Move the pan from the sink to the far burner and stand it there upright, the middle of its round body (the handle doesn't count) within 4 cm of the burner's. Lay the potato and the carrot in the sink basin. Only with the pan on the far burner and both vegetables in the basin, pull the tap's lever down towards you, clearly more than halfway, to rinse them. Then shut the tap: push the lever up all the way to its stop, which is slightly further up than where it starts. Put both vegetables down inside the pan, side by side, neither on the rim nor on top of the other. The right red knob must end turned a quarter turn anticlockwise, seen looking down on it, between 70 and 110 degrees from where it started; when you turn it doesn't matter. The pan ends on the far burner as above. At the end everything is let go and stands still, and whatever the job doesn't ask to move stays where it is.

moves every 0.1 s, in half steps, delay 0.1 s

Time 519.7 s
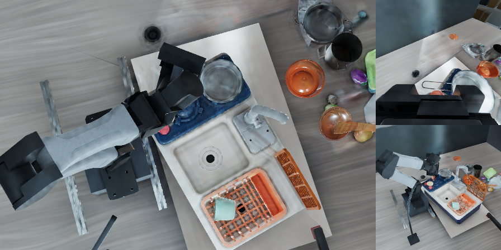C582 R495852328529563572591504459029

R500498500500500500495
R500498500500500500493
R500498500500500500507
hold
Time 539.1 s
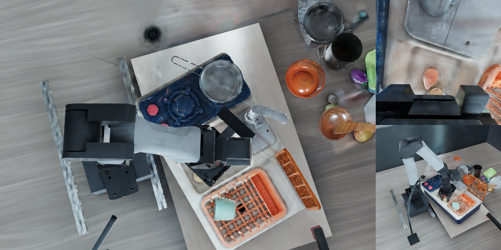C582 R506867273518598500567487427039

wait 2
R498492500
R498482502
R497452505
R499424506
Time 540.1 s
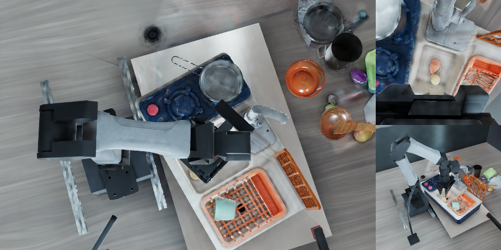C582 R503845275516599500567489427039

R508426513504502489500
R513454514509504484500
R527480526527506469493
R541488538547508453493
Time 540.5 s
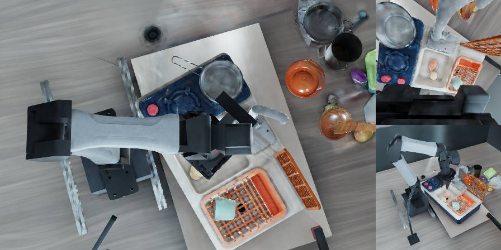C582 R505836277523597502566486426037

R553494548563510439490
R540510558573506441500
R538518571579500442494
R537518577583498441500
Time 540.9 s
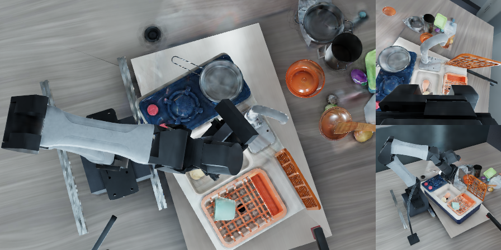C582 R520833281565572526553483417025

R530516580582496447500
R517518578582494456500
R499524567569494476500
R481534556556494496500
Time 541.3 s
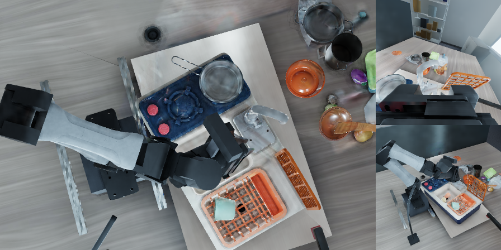C582 R531831288585528545549489414021

R476536539538496510500
R475534522525498516500
R478530514516500513500
R483526507510500510500
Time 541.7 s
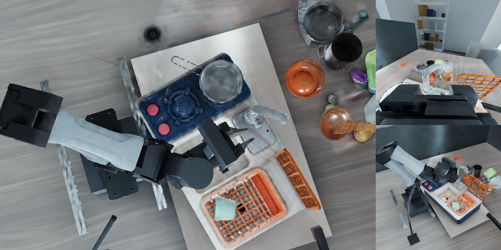C582 R530832292584522550551501414021

R483528505508502509500
R484528503506502509500
R488522502505502507500
R494510501
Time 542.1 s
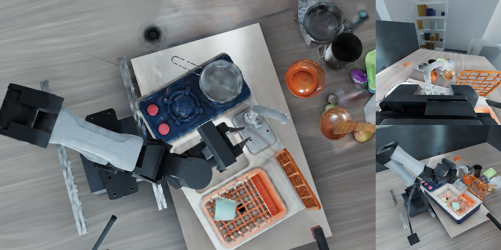C582 R528834293583523550551505414021

R496506501
hold
hold
hold
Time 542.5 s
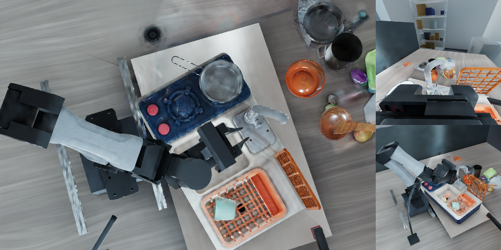C582 R527835293583524550550507414021

R507498503498500498493
R511498506498500498493
R522498512500500500482
R532498519500500502490
R545496525
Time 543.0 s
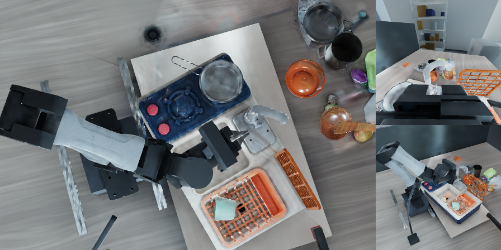C582 R529836295583523551551507414000

R555490525
R560482518497506496500
R559478512497508494500
R548480506497508496500
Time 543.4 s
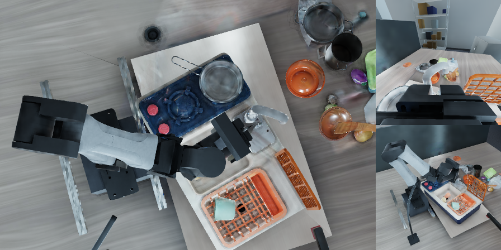C582 R535837299582524552552508415000

R539482503497506496500
R533482503497504496500
R529482501495504495500
R524482500495504495500
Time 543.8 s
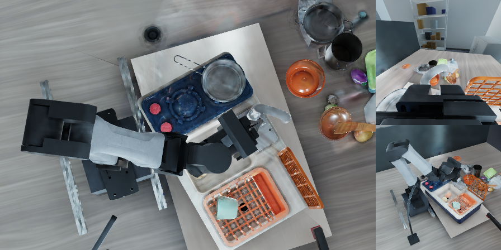C582 R537837300582524552552509415000

R524482500495504495500
R522482500495504495500
R522482500495504495500
R520484499495502497500
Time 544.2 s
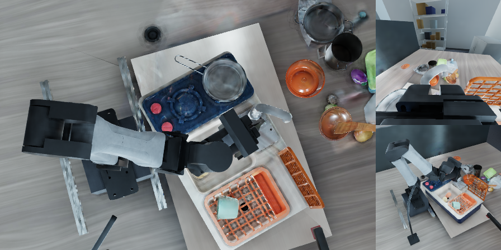C582 R538837300583524551551508414000

R516484497
R508490499
hold
R494504503
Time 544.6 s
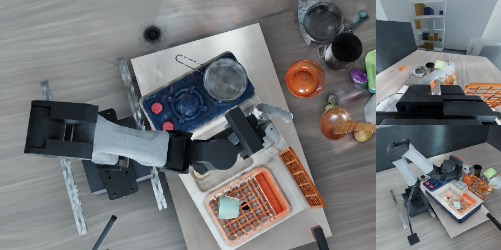C582 R541835299584523549549506413000

R494504503
R496502503
R496500503
R496500503
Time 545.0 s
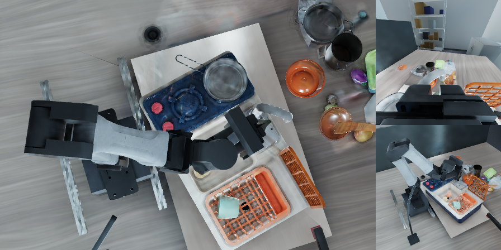C582 R541835299584524549549506413000

R496500503
R496500503
R496500503
hold
hold
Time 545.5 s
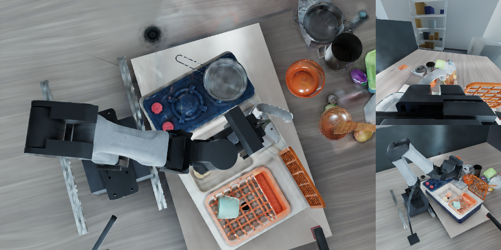C582 R540835300583524550550506413000

R498504500
R498506500
R498512498
R496520499
R487528496
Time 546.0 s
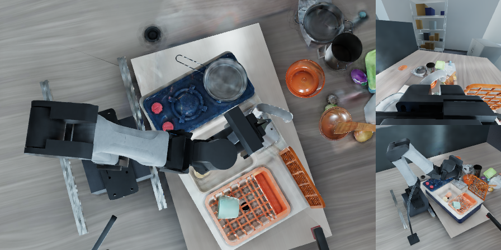C582 R541834300584522550550504414000

R481538493501502506500
R474536490501500506500
R474530488501500506500
R471526483
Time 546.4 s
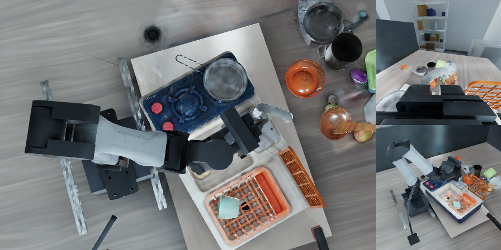C582 R539837300583522551551505414000

R468520481
R469522483
R471526485
R476528490
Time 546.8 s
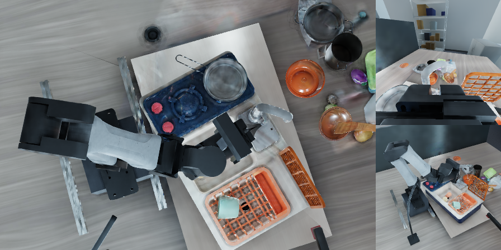C582 R535839297583523551551505414000

R482524491
R489516494
R491514493
R493514493
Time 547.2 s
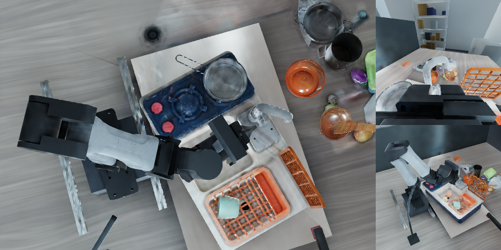C582 R534840297583522552552505415000

R493514493
R493512493
R493512493
R495510495
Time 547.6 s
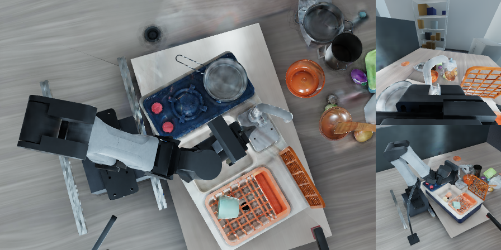C582 R533841297583523551551506414000

R497506496
R500504498
hold
hold
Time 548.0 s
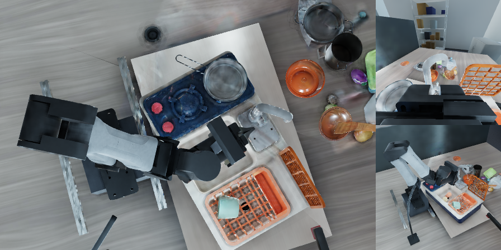C582 R533841296583523551551506414000

hold
R498500498
R497496496
R491490493
R486482492
R488478492
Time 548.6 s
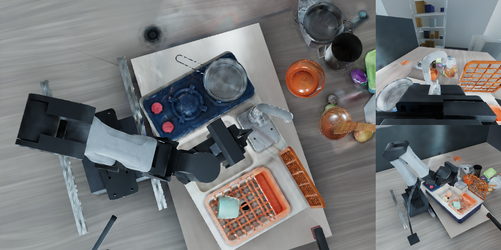C582 R531842295583525550549507413000

R489480494
R492488499
R496490503
R499494504
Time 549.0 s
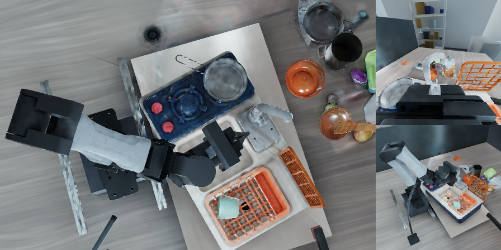C582 R530840294583524550550506414000

R498494502
R498494502
R498494502
R500494502
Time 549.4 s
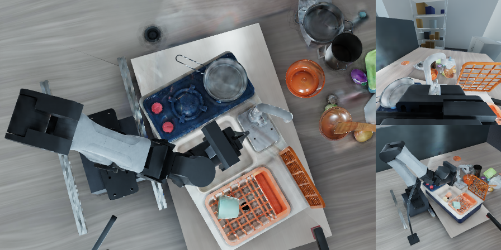C582 R530840294583524550550506414000

R500496502
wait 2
R502494502
R504490501
R509478503
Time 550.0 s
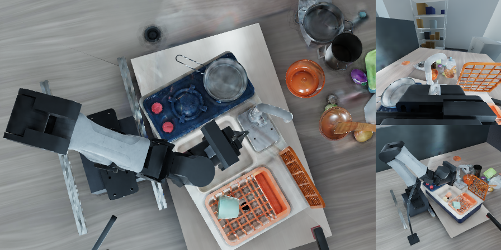C582 R529840294583524551551507414000

R515464506
R527454505
R538448506496502490500
R540458507499504494500
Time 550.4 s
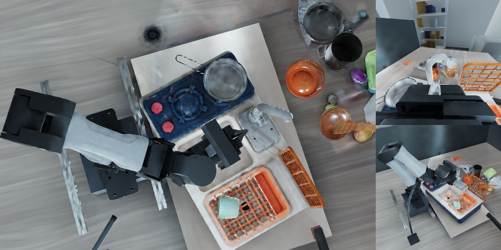C582 R530837295582524551552507415000

R536472508
R533480504
R531482505
R533478504
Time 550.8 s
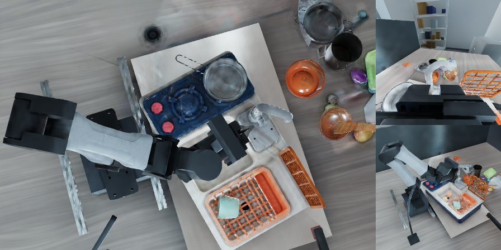C582 R532836297582525551551507414000

R535478504
R533478503
R529480503
R525480502
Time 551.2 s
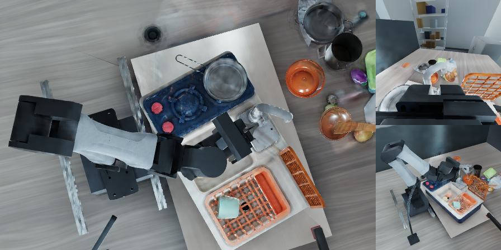C582 R534836298582525551551507414000

R523480502
R520480501
R520480501
R520480501
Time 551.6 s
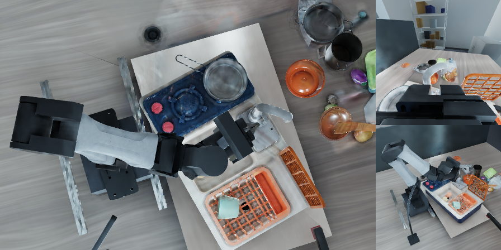C582 R535836298582525551551507414000

R520480501
R516484499
R508492499
hold
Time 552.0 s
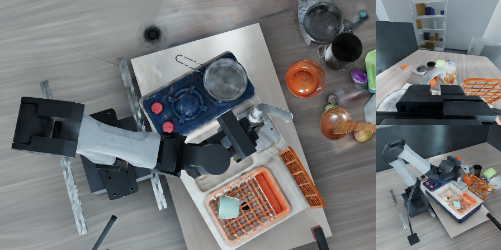C582 R537833298584524550550506413000

hold
hold
R502498502
R505498503
R509500505
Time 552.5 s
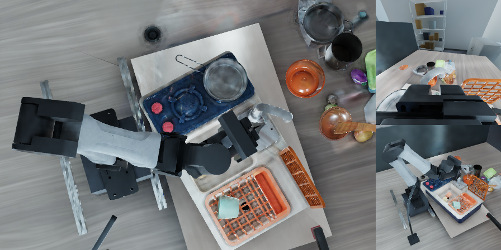C582 R537833298584524550550507413000

R511502506
R513504506
R514504508
R509502505
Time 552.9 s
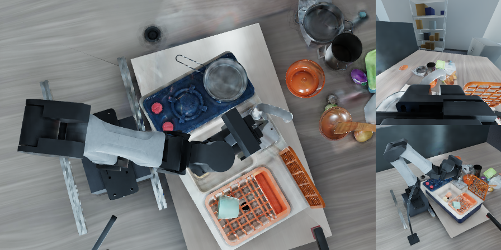C582 R540834300583523550550506414000

R509504503
R511506502
R511510504
R509510505
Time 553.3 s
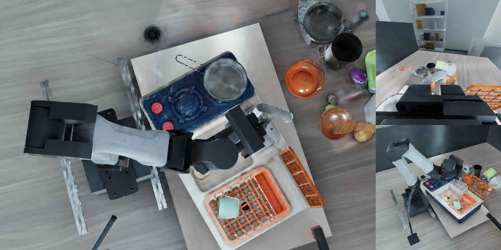C582 R541834301583523550550506414000

R507508503
R504506501
R502504500
hold
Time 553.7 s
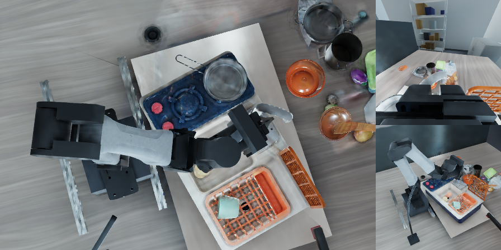C582 R542835301583524550550506414000

hold
hold
R500504500
R500506500
R498512500
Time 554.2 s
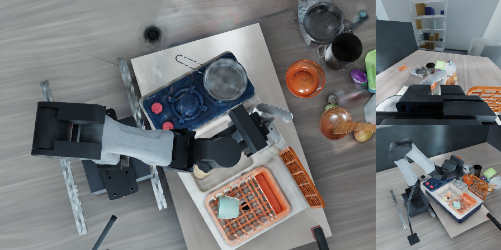C582 R543835301583523550550506414000

R496516503
R492520501
R486526500
R479526497
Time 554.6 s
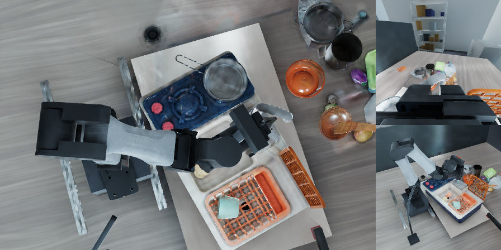C582 R544835301584521550550505414000

R473530495499500506500
R468532491499500508500
R466528490499500506500
R466524490
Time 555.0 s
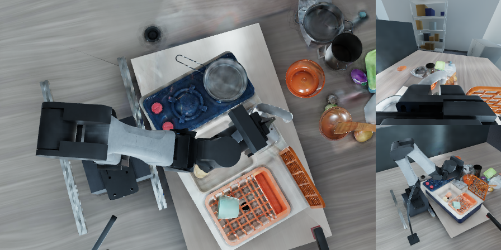C582 R543836301584522550550506414000

R463522488
R461524488
R461524488
R462524490
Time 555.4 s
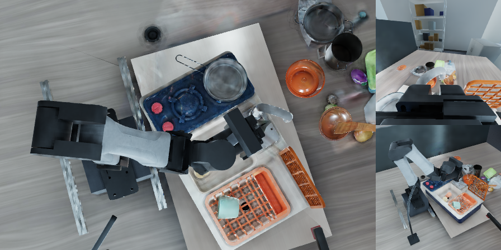C582 R540837299584522549549506413000

R462526492
R464530494
R467534496
R469532497
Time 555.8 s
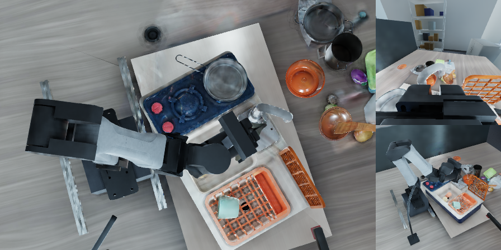C582 R538838298584522549549506413000

R475526496
R477524496
R477524498
R477524498
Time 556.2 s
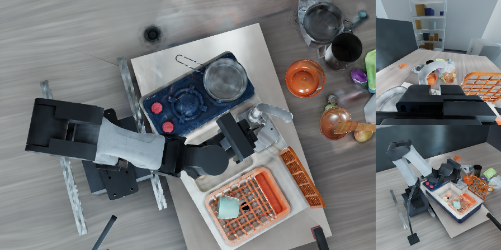C582 R537839298584522549549505413000

R477524498
R479524497
R484516501
R490508502
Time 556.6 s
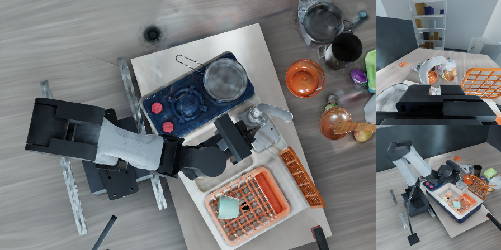C582 R535841298583524550550506414000

R496502501
hold
hold
hold
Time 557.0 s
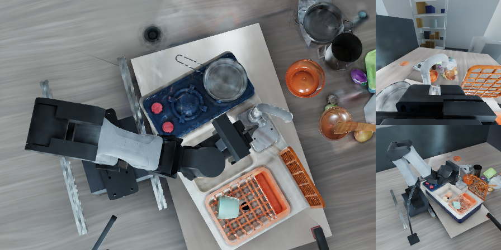C582 R535842298583524550551506414000

R500494498
R500490498
R502480500
R504470499
R512458500
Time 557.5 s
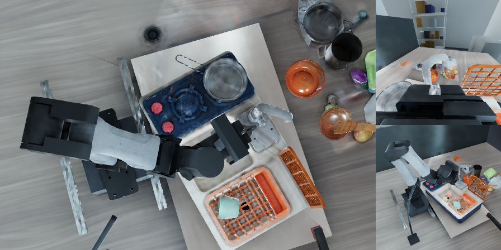C582 R533842298583526550550508414000

R524446500499500492500
R533446503498500490500
R536454506498500490500
R536468508499500494500
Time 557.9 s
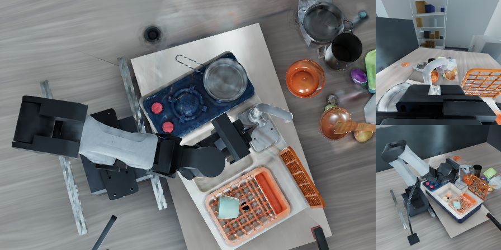C582 R534838298583525550550507414000

R536476510
R539480512
R539482512
R538482510
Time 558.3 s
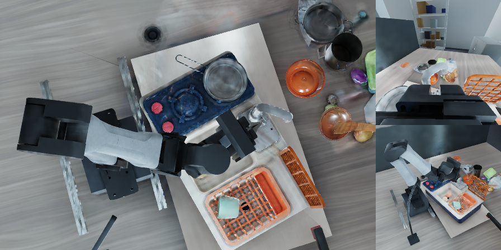C582 R537837299582525551552506415000

R538482510
R534482508
R532484507
R528488507
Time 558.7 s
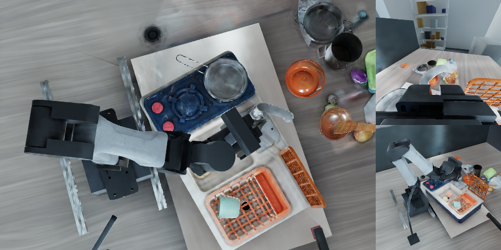C582 R539837300582524551552506415000

R525492506
R523498504
R521506505
R517506505
